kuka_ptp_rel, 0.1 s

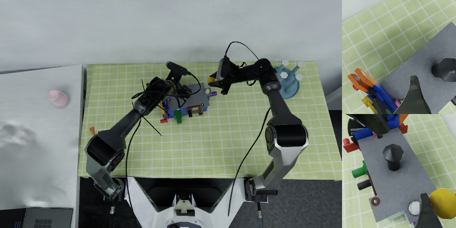R joints 2 110 -88 51 67 -95, 427 -131 191, 19 70 -69, 97 -24 2, 30. L joints -38 105 -95 5 51 -11, 393 11 199, 43 -28 -86, -50 -87 3, 47. Camera -4 -1 999, 33 5 -94, 0 -100 -6

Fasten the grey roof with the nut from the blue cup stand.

R: PTP_REL {A1 0.06, A2 0.33, A3 0.36, A4 0.36, A5 0.16, A6 -0.85}
R: GRIP(16.8)
L: GRIP(47.2)
